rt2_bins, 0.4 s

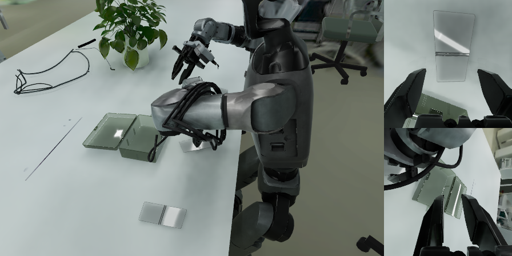R 251 -89 197, 30 74 -60, 64 31 70, 21. L 186 -26 39, -2 0 -100, -51 86 1, 68. Camera 48 526 563, 19 -73 -65, -97 -25 0

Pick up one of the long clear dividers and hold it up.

0 128 128 128 128 128 128 193 128 128 121 128 128 128 42
